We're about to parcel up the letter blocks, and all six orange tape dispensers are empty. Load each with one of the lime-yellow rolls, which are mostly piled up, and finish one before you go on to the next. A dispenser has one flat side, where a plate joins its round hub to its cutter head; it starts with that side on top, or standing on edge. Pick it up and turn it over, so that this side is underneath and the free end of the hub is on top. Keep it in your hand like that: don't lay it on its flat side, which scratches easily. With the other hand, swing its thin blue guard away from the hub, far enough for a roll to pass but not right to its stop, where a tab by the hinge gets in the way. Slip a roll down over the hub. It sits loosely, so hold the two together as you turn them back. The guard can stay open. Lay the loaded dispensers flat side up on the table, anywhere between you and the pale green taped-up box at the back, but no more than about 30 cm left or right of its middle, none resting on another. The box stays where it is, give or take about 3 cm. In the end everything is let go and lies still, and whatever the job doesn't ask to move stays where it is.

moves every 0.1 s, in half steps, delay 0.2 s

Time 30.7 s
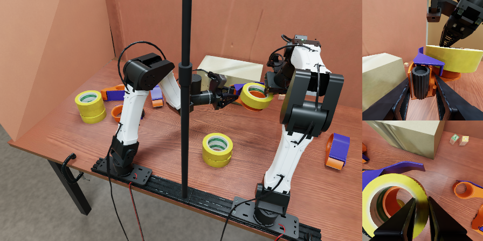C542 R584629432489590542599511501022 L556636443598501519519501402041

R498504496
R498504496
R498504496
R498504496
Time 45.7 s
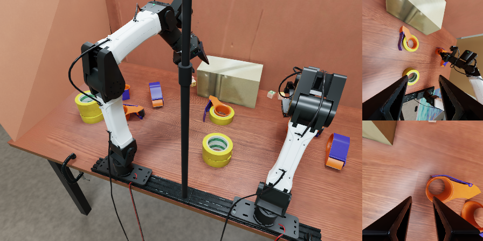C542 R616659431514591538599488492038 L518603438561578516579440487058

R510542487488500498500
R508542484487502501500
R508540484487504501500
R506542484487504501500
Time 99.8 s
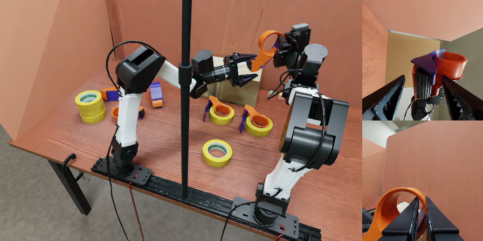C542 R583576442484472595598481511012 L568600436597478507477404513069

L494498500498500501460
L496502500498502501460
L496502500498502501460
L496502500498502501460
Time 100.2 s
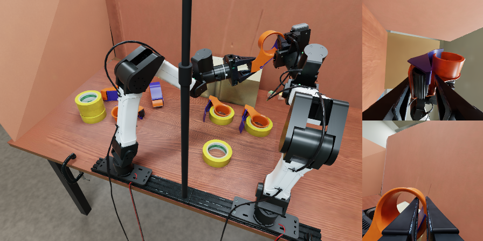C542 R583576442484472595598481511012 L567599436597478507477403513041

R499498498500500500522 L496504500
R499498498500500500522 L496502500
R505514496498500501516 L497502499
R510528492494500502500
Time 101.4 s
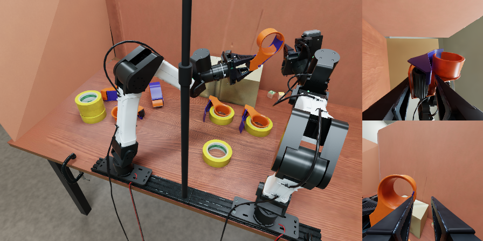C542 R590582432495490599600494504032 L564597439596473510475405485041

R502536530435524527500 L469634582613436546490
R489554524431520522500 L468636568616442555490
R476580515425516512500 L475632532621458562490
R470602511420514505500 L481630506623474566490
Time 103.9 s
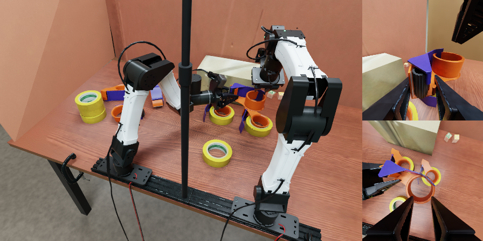C542 R573621426505592538600498492026 L556636443598500518518501402041

R492518532494504500489
R485540537488504503500
R491550530489504505500
R500546520493504505500
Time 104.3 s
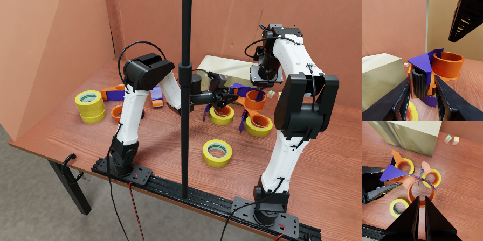C542 R571622430505593536600497493009 L556636443598500518518501402041

R510522518
R513514516500502504500
R520512526
R528502536
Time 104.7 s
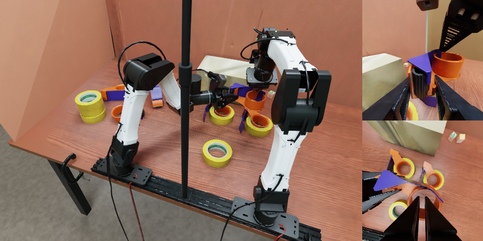C542 R571627433505594534600497493009 L556636443598500518518501402041

R532500541502504504500
R530504540
R523508540501502502500
R521508541
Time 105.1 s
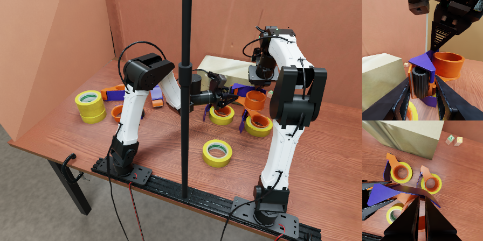C542 R575627441506593535600496491009 L556636443598500518518501402041

R511510537
R506512534496502502500
R501510523
R499508518
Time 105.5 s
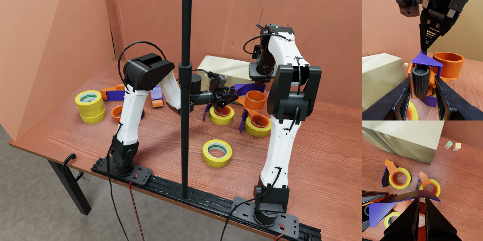C542 R577627447506594534600496492009 L556636443598500518518501402041

R494474502504500505500
R491444493509500507500
R479444465506500508500
R469458437499500509500
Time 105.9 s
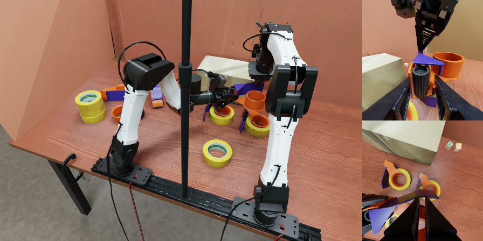C542 R577625448506594534600496492009 L556636443598500518518501402041

R447474401501500508540
R430482375506502508540
R418514372508498508521
R416546377505496507500
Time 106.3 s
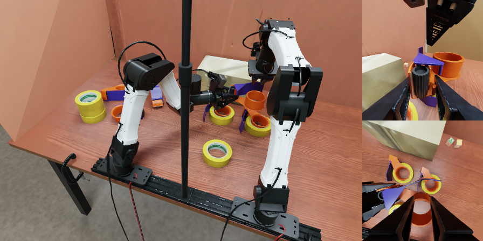C542 R568622433504594535600498495049 L556636443598500518518501402041

R424590380499496507500
R433614381493496505500
R453628383494494500500
R464634387496492500500
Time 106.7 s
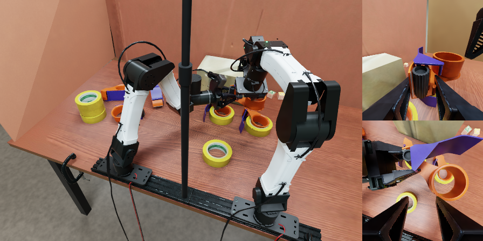C542 R554635414499593536600500504050 L556636443598500518518501402041

R477636399497490499500
R485636407498488496500
R493612436501492497500
R496588460504496498500
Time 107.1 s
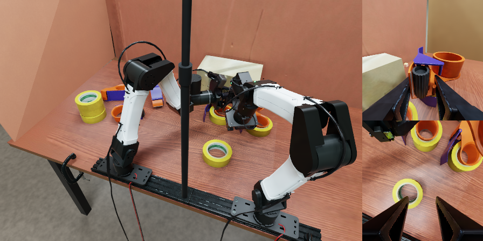C542 R548657400496593536599499513050 L556636443598500518518501402041

R500552485
R504534488501502502500
R505522491
R505520487
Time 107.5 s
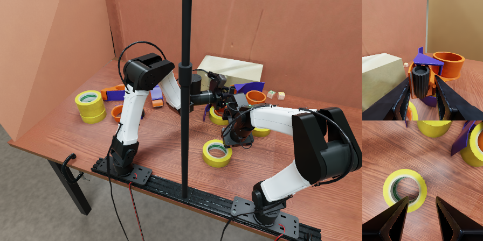C542 R547664399495592540599498515050 L556636443598500518518501402041

R506520484
R506520484
R506520484
R506520484
R505516487
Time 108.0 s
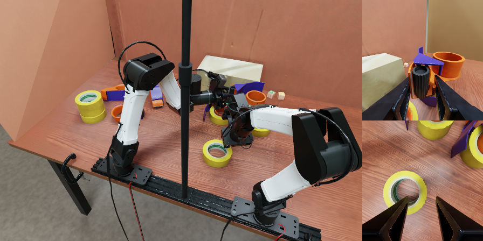C542 R547664398495592540599498515050 L556636443598500518518501402041

R503508492
R500504496
hold
hold
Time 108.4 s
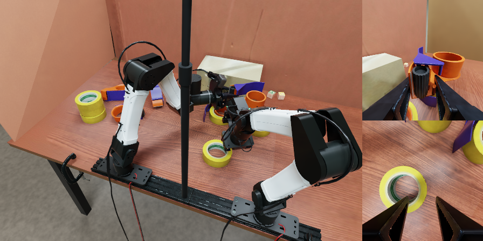C542 R548667397496592538599498515050 L556636443598500518518501402041

hold
hold
R501512502498500501500
R501528502494500502500
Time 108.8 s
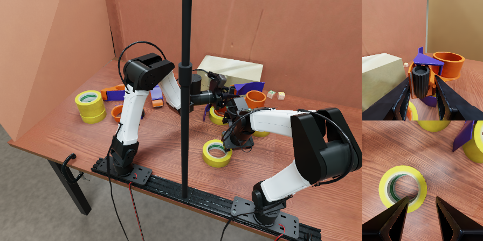C542 R548667396496592538599499514050 L556636443598500518518501402041

R501550508492500501500
R499566513491500499500
R498562512491500499500
R499552509493498499500
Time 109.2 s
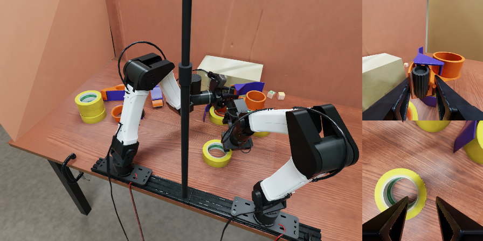C542 R547673400496592538599499513050 L556636443598500518518501402041

R500532504495498498460
R500520500497498497460
R498506501499496498471
R497500499501496497479
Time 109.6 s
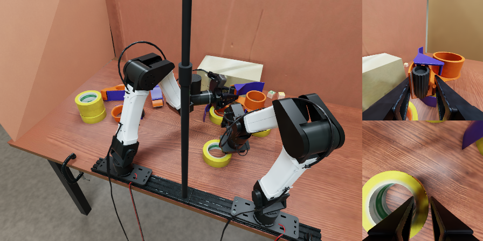C542 R547677402494592538599501513022 L556636443598500518518501402041

R497500499501496497479
R497502499501496497479
R498498501
R499494503
R489466511502492504490
R481436521503488512490
R478386520502482521490
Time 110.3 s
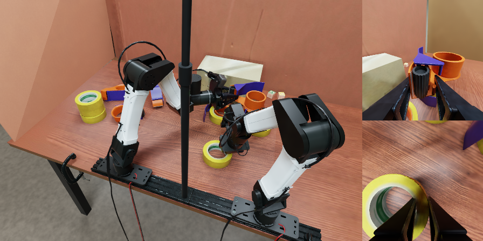C542 R547677401495593537599501513022 L556636443598500518518501402041

R477342529505478528490
R491306530513480531490
R506294524518484532490
R520298522523486525490
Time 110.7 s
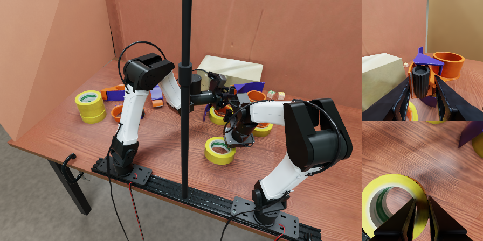C542 R549657398485595528598511515022 L556636443598500518518501402041

R523304525530488520490
R533310543537490515490
R543314551540494513490
R562340576536500513490
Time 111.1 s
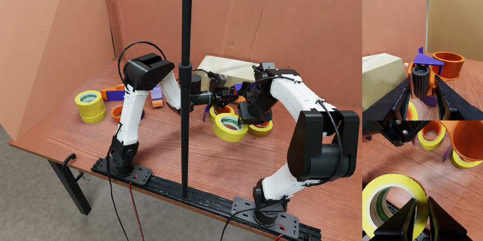C542 R556632400478591534597518514022 L556636443598500518518501402041

R574374593528502514490
R592436607513504516490
R603474611508506518490
R592518596501506519490
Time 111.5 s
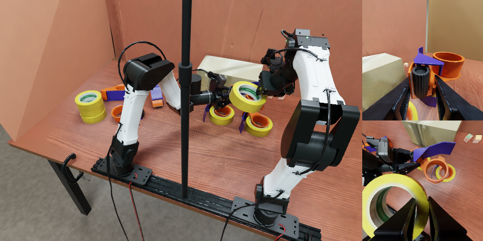C542 R572612413478585548597521508022 L556636443598500518518501402041

R579546580499504518490
R541536557505498511490
R517514545511496506490
R494490526513492505490
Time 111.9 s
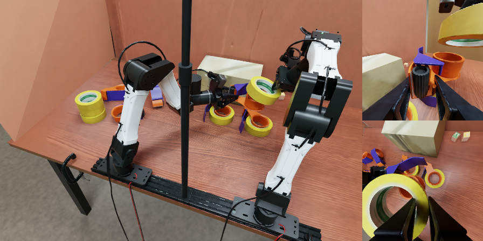C542 R588622426476586544596528497022 L556636443598500518518501402041

R486488514509492507490
R487490510506492508490
R487492510505492507490
R489492509505492507490
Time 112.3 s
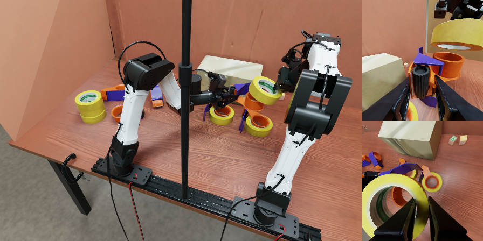C542 R589622428476585547596528498022 L556636443598500518518501402041

R489492509505494507490
R490492508504494505490
R494492507503496503490
R496490506
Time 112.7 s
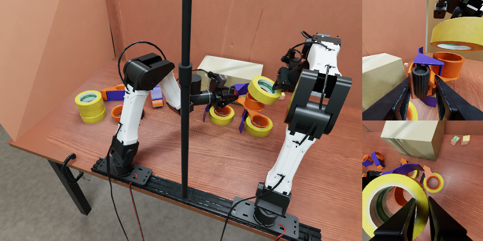C542 R588622429473584547595530500022 L556636443598500518518501402041

R500490504
R499490503
R500496500
R500496500
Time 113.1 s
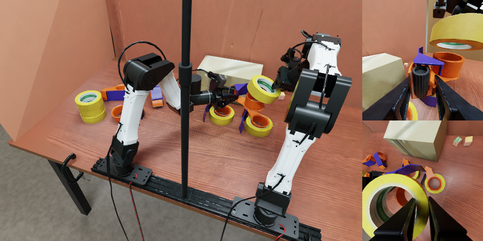C542 R588621429472583548595531502022 L556636443598500518518501402041

hold
R493504499
R488514496498500501490
R488522496
R487534495
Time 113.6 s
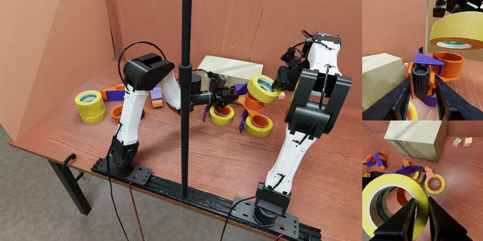C542 R588621430472583549595530502022 L556636443598500518518501402041

R487538495496500500490
R490536496
R491526493497502497490
R490520491
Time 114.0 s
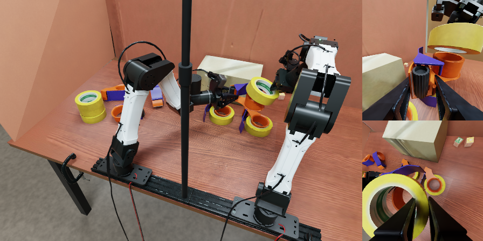C542 R587625431472583549595530503022 L556636443598500518518501402041

R485516491497506497490
R484512492497506497490
R489504494496508491490
R498496494497508482490
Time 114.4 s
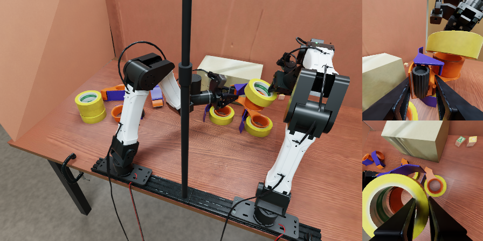C542 R585628432472583548595530504022 L556636443598500519519501402041

R505504496494510474490
R509510496489510468490
R503506497489508468490
R499498498491506469490
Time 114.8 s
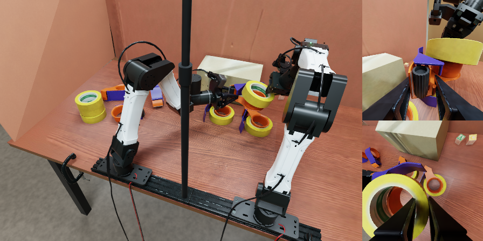C542 R584629433480587545598521502022 L556637443598500519519501402041

R498498496493504477490 L501494497
R498500494495504487490 L501494497
R498502494497504493490 L501494497
R498502496498504494490 L501494497
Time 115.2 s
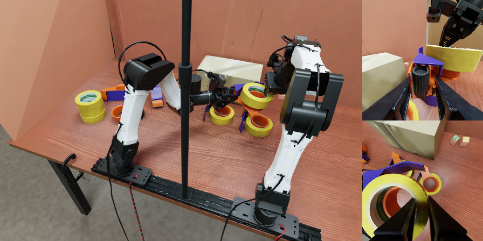C542 R584629433488590542599512502022 L556637443598501519519501402041

R498502494496504495490 L502494499
R498502494497504497490 L502496499
R498502496498504496490 L500494500
L500494500
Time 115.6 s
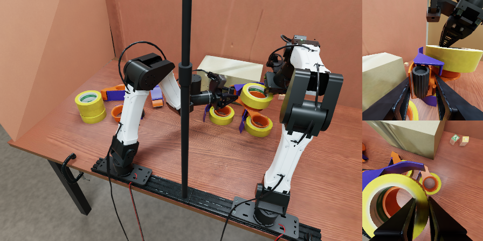C542 R584629433489590542599512502022 L556637443598501519519501402041

L500494500
L500494500
L500494500
L500494500
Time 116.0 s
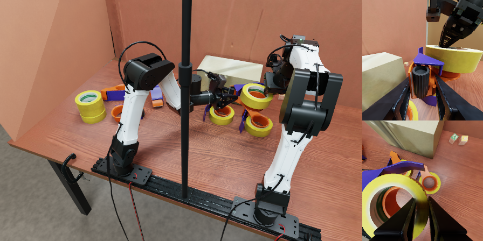C542 R584629433490591541599510501022 L556637443598501519519501402041

L500494500
L500494500
L500494500
L500494500
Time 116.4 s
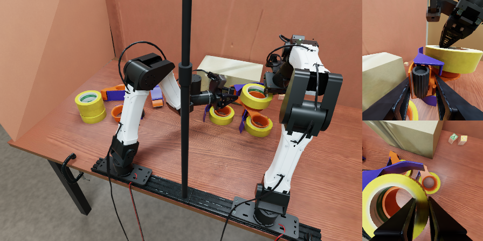C542 R584629432491591541600510500022 L556637443598501519519501402041

L500496500
L500494500
R498506494 L500496500
R497512493496500502490 L500496500
R498510496496500502515 L500496500
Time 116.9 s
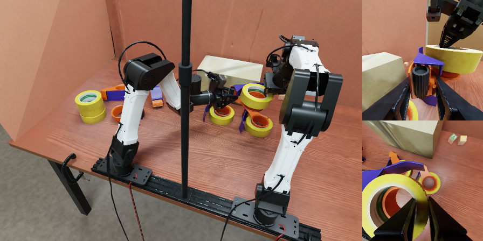C542 R584629432491590542600510500022 L556637443598501519519501402041

R501506502498500501515 L501496502
R502482504502498499513 L501496502
R504460505507496495500 L499494503
R508448494506496493500 L506492508494496500490
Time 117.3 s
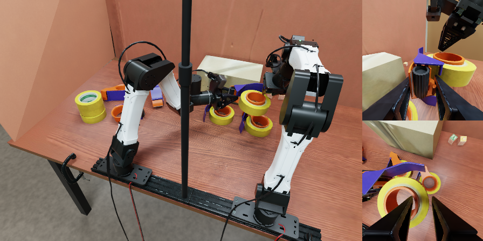C542 R583629432491590542599510500035 L556637443598501518518501402041

R511442485505496491500 L512490514485494500490
R508460462511494485500 L530488524462490507490
R509478449520490476500 L546478533443486513490
R508494432534490466518 L548466526429476521490
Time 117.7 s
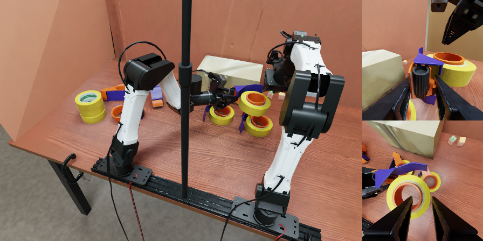C542 R582623430491589545600509501035 L557640444598507518519492402041

R510506426541492459518 L546448516423470524490
R510514426547496457509 L529424497425462523490
R512520430549500458500 L519408483426456520490
R510526431554502458500 L498388464428452519490
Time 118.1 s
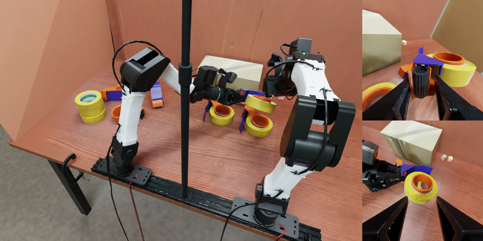C542 R581619420502571571600492505053 L563642444590540519537456418041

R509528429558502458500 L485376450430450519490
R513516434561506459500 L470368433433452517490
R518504440564510460500 L460366421437454516490
R524494464550512468500 L462394429453466513490
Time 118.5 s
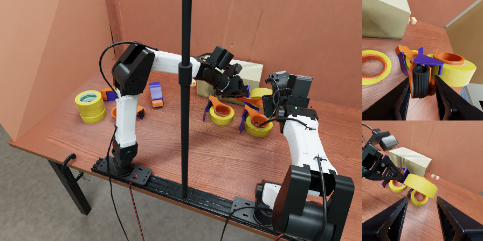C542 R579618409511530595595470498053 L559629433573567516565440453041

R526492485536514476500 L466422440466476512490
R526500504514512486500 L480458467482486508490
R524520511497510493500 L488480486491492504490
R524524511490510496500 L497488497
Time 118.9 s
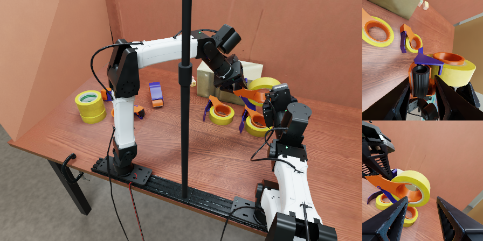C542 R579611404515494599590460484053 L553617421563577508576439478041

R523526508490510498500 L497488499
R522522506490510498500 L497486499
R522522506490510498500 L497486499
R522522506490510498500 L497486499
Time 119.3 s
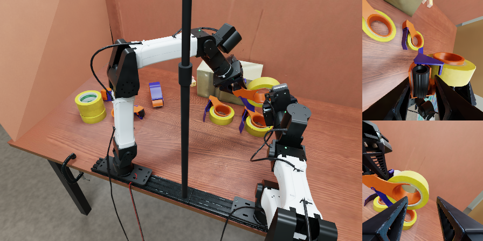C542 R579611404515494599590459484053 L553617421563577508577439481041

R522522506490510498500 L500488500
R520516502492510497500 L500490500
R515510500497508497500 L500494500
R511506500
